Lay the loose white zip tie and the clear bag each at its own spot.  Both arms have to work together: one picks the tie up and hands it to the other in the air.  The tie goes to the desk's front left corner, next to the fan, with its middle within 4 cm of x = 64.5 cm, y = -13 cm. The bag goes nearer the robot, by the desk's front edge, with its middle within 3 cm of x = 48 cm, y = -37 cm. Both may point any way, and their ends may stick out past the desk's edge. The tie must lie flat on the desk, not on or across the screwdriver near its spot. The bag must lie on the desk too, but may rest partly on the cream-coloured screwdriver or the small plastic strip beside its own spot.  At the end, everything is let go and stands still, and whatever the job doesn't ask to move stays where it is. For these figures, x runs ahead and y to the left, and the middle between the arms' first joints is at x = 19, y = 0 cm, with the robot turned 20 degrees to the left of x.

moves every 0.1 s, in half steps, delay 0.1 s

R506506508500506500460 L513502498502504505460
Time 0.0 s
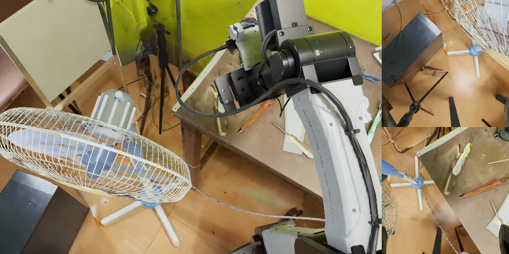C562 R525626338481588544591499542098 L402627278481589542592501540098

R510512519500512500460 L527502497506508508460
R520522533500522500460 L549502492511516517460
R529532544500530500468 L564494493518522521474
R535538557500538500477 L572496494520526522482
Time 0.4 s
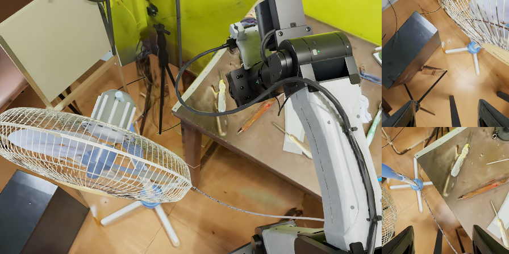C562 R527628341483588545593500536036 L410630276483588544595503531041

R539538563499542502492 L572498496519528519494
R533530556502536501500 L554502502515522516500
R537532558502538501500 L554506502512524513500
R538536560502542501500 L559506502511528510500
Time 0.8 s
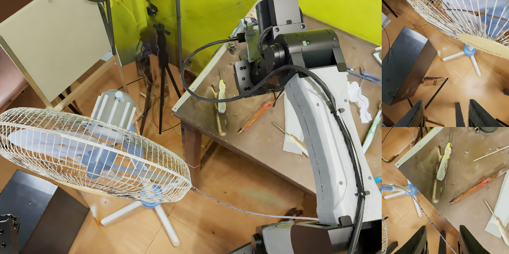C562 R531634349491588546598500520028 L423632274485584553599509514038

R534530553502538501500 L549504500510524508500
R537536558499540502500 L552502497509526505500
R540540561499544502500 L559504495507530505500
R535532551502538501500 L549504498507526505500
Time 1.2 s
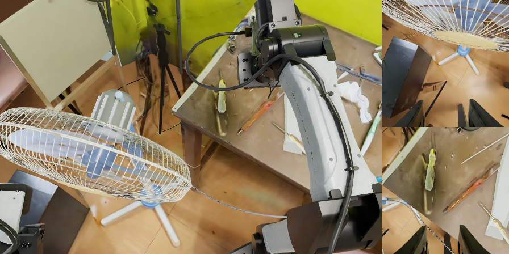C562 R536640357499589546600501502028 L434634273494583556599511496038

R538536554500540500500 L551504493506528502500
R541538557502542501500 L552504491506528502500
R538532549500536500500 L545502493504526501500
R539536556502538501500 L548502490504528499500
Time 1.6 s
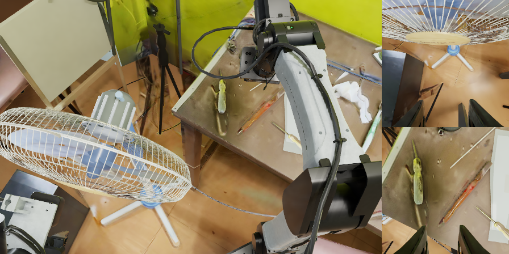C562 R541648365506590543599500484028 L444636271504582557597511477038

R540532561502542501500 L552500486503530499500
R536520555504538499500 L549502488503528499500
R541526559504540499500 L552502485501530498500
R543530558503542499500 L552502480501532498500
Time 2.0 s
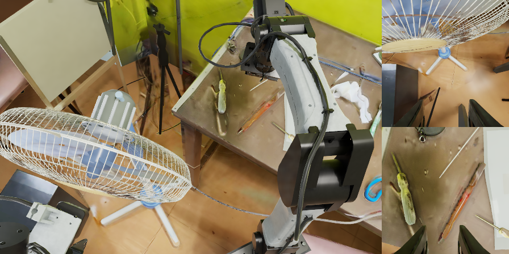C562 R545655372513591539595500469028 L451636269512582556592511464038

R541526553503538499500 L547500483501530496500
R541534557502540501500 L549496481504532495500
R544540556500540500500 L553494483506534494500
R541532553500538500500 L555492483506534494500
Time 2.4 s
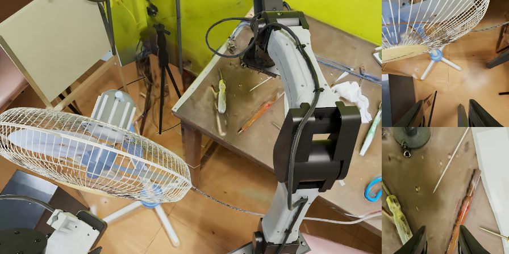C562 R550661381518592536588501453028 L458636266522581554585510449037

R543540551498538499500 L554486492512532489500
R544544550498540499500 L553478500517530487500
R542544544496538499500 L552474504520530486500
R545552541494538500500 L552466508525528483500
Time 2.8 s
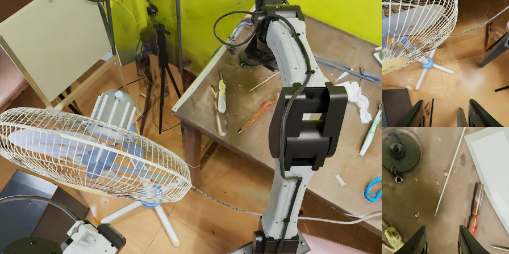C562 R554669390523592533579502439028 L465635264533579552577510436037

R544558539489538500500 L550462514529528483500
R543556534489536500500 L548460513531526484500
R541560527489534500500 L545452518535526485500
R538558513487530500500 L542450519535524485500
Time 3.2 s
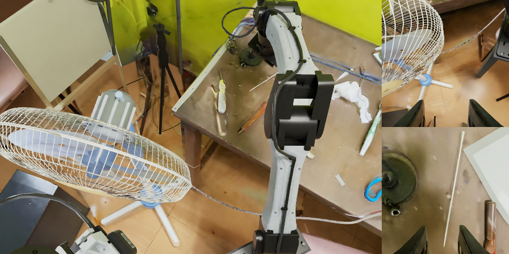C562 R559678400525593528569503427028 L471632265544571555569513429037

R533550509487526500500 L538450520535522485500
R527534501490518499500 L531458515527518489500
R524530494490514499500 L527456514531518490500
R521530488490510499500 L524456515532518492500
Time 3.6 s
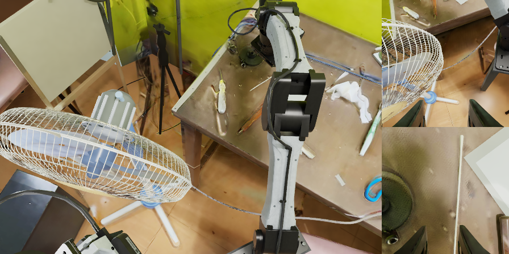C562 R562684403526594523562503422028 L475628267551562560564518426037

R521530495490510499500 L523456512534518493500
R518532496490508499500 L521458512530516494500
R515524493492506499500 L519460511529516496500
R512518485492506497500 L518460510530516498500
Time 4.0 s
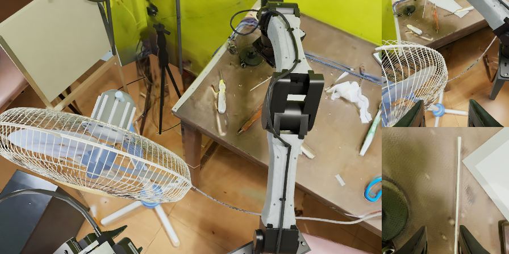C562 R564687404526594522561502420028 L476625268555555563560526424037

R510512484492504497500 L516460510530516498500
R508512484492504497500 L512466508526514499500
R509506486492504497500 L512466508526514499500
R509506486492504497500 L510468508525514500500
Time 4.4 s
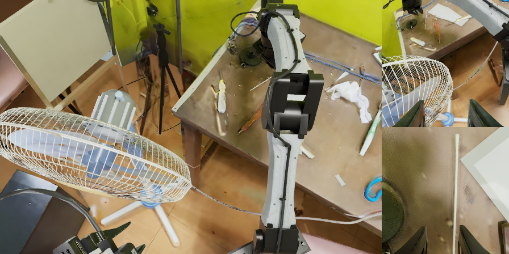C562 R564687403526594521560501420028 L478622269558551564554534423037

R509506486494504498500 L509472505522512499500
R508506488494504498500 L509474503516508497500
R508506488494504498500 L508478503512506496500
R508508488494504498500 L508480503510504495500
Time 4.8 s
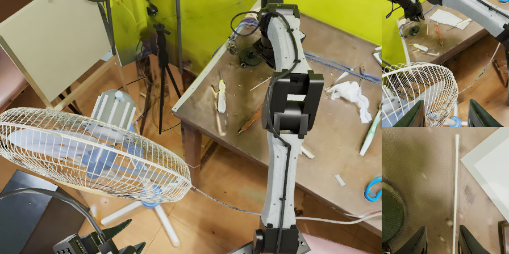C562 R564687404526594521560501420028 L478621269559549564552539424037

R508506488494504498500 L506480502510504495500
R508506488494504498500 L506480502510504495500
R508506488494504498500 L506482502510504495500
R508506488494504498500 L506482502510504495500
R508506488494504498500 L506482502508502494500
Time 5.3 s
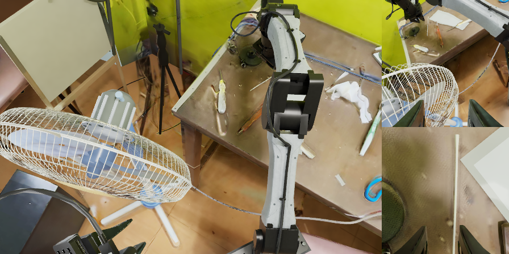C562 R564687404526594521560501420028 L478621269559548564551539423037

R508506488494504498500 L506480502508502494500
R508506488494504498500 L506480502508502494500
R508506488494504498500 L506480502508502494500
R508506490494502498500 L505480504508502494500
R506504494 L505480504508502494500
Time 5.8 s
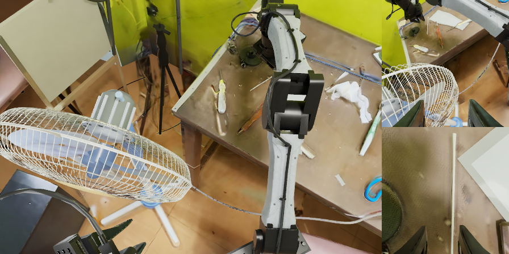C562 R564687403526595520559501420028 L478621269560548564551539423037

R503504497 L503480503508502494500
R503504499 L506480502508502494500
R503506499 L506480502508502494500
R504506499 L506480502508502494500
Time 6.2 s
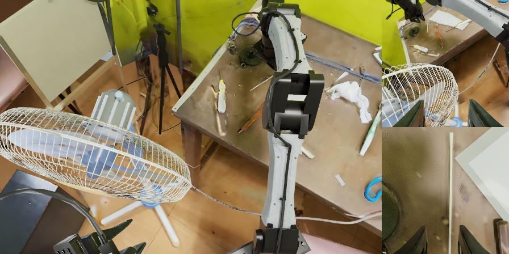C562 R564687402526595519559500420028 L478621269560548564551539423037

R504506499 L505480504508502494500
R503506499 L503480503508502494500
R504506499 L504482501508502496500
R504506499 L504484499508502496500
R503506499 L504484501508502496500
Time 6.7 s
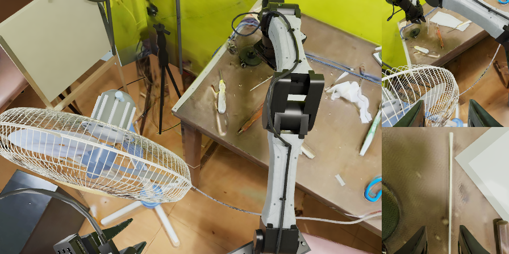C562 R564687402526595519559500420028 L478620269560547565551540424037

R503506499 L501484503508502496500
R504506499 L501486503508500496500
R504506499 L504486501506502496500
R504506499 L504486501505502498500
R503506499 L504488501505502498500
R503506499 L504488501505502498500
R503504499 L504488501505502498500
R503504499 L504488501505502498500
R503504499 L504488501505502498500
R503504499 L504488501505502498500
R503504499 L504488501505502498500
R502504501 L504488501505502498500
R503504499 L504488501
R503504499 L502490501
R503504499 L502490501
R503504499 L502492501
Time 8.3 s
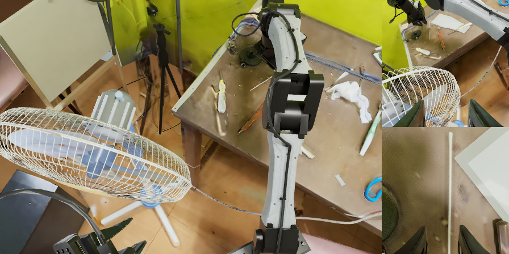C562 R565687402526595519559500419028 L479620270560546565551540424037

R503504499 L503492499
R509516499499502497500 L503492499
R515528499 L503492499
R519542500499504497500 L503492499
R520546503 L503492499
R516538508 L503492499
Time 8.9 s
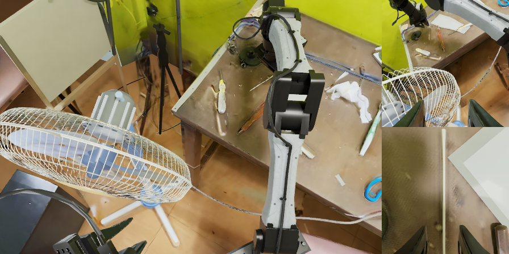C562 R567692401527595517558498419028 L479619270561546565551540424037

R512536508 L502494501
R508534507 L502494501
R506532506 L502494501
R507530505 L502494501
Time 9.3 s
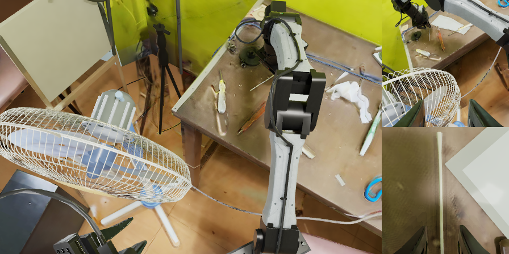C562 R568695402527595518557499418028 L479619270561546565551541424037

R506532502 L500494500
R504532501 L500496500
R502528501 L500496500
R502524501 L500496500
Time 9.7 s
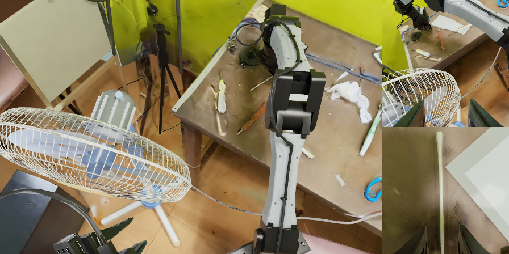C562 R569698403527595518557499418028 L479619270561545565551541424037

R501518498 L500496500
R501514498 L500496500
R501516496 L500496500
R501514496 L500496500
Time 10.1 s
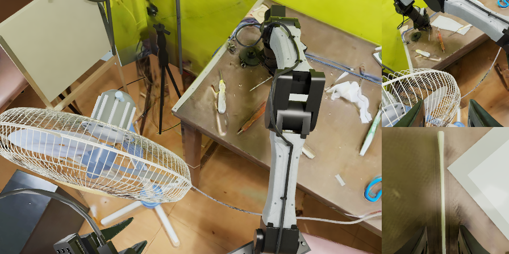C562 R569698403527594518557500418028 L479619270561545565551541424037

R501514496 L500496500
R501514496
R501514496
R501514496
R501514496
R501514496
R501514496
R501514496
R501510498498500499495
R500506500500500500495
R500506500500500500494
R499506497498500499494
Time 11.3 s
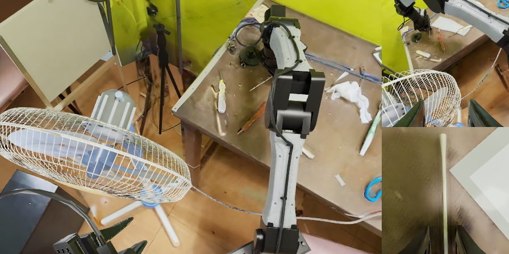C562 R569698404528594519557500418023 L479619270561545565551541424037

R499506496497500501494
R499506496497500501494
R499506497497500501494
R499506497499500502494
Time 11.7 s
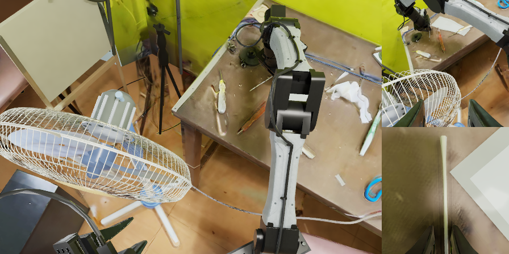C562 R569698404528594520557500418014 L479619270561545565551541424037

R497506497499500502495
R497506497497500501495
R498506495497500501495
R498506495497500501495
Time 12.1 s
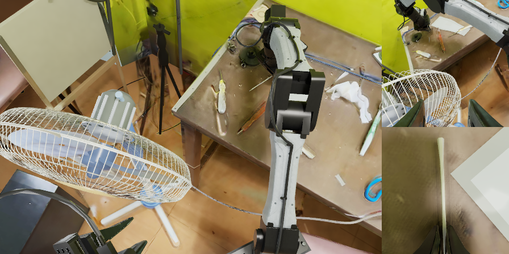C562 R569698404528594520557501418005 L479619270561545565551541424037

R496506494497500501495
R496506494
R496506494
R496506494
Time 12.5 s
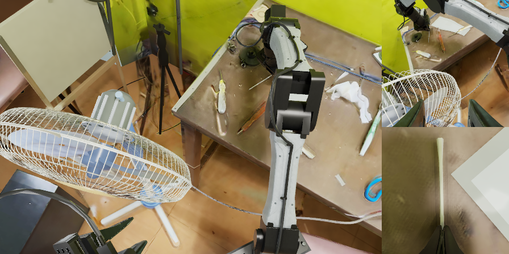C562 R569698404528594520557501418002 L479619270561545565551541424037

R494488487497500503507 L500496500506502502500
R491468482 L502492501511506506500
R494446464497498503500 L501490503518510510500
R494424445495496502500 L503492503522514516500
R493420449 L503494503518512515500
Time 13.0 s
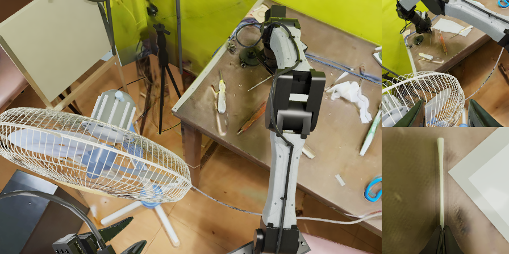C562 R569698400528594517557498418002 L479618270562543566546548425037

R497406450 L506496502519514517500
R501398449507496505500 L506498502519516519500
R504398440507494505500 L506498502520518522500
R506398441511494506500 L508500503519520524500
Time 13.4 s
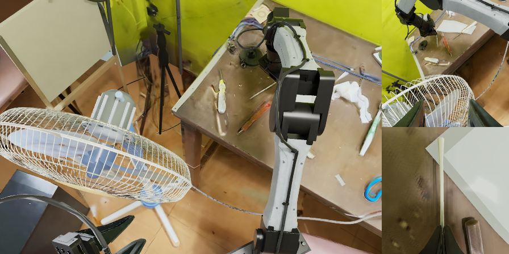C562 R569691390527595512557494418002 L479617270563542566537559428037

R504406434511492506500 L511502506518520526500
R502416435511492506500 L513506507516520527500
R501424437511492506500 L519512517513522530500
R501428437511492506500 L525514524510524531500
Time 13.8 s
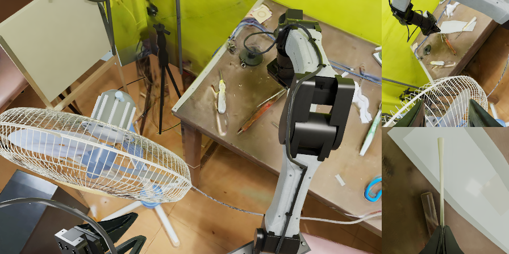C562 R571683377525596511559494419002 L480616271563543564523569432037

R501434437510492508500 L528518529506524530500
R501440437510492508500 L539524539498518523500
R499444438510490508500 L548526549492514516500
R497450435510490508500 L556524558490510511500
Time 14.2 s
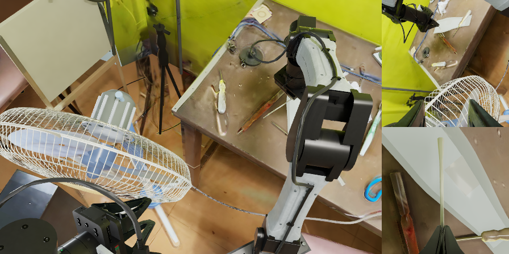C562 R573678364523597509560494420003 L486618278563550559508572431037

R495454460511492506500 L543514545493506508500
R497458467511492506500 L543514545491500501500
R496462469511492506500 L546510548489496496500
R495468454509492505500 L555512560486490493500
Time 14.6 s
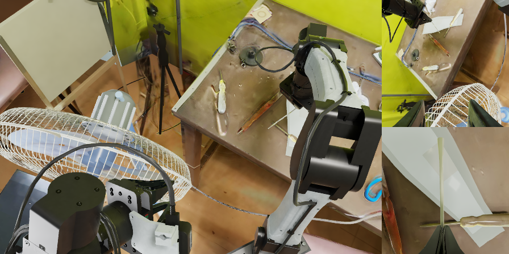C562 R573677356520598509562495421003 L493622286563556554503567426037

R495464466511494504500 L543516551487490495500
R495462479511494504500 L542522549484486492500
R495466485511494504500 L546520550482484490500
R495470479509494505500 L560522559481482487500
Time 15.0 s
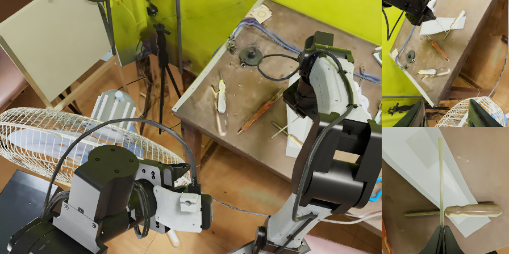C562 R574676351519598509563495422003 L500625295563558552508562422037

R494472481509496503500 L547524546484484490500
R494468494511496504500 L545528546482482490500
R492468499512496502500 L549528547481480487500
R492470504512496502500 L560532557478478484500
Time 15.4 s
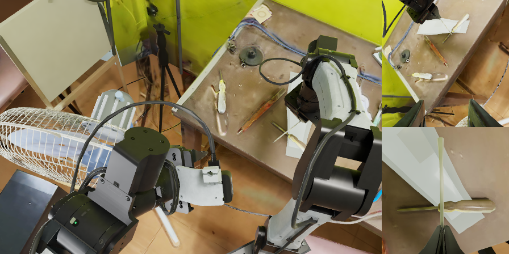C562 R574676348518598509563495422003 L508629302563559551516554418037

R492470504510496501500 L548532545481482487500
R492470504512496502500 L547536542481480487500
R492470504512496502500 L551534541482478485500
R492470504512498502500 L564538548481478483500
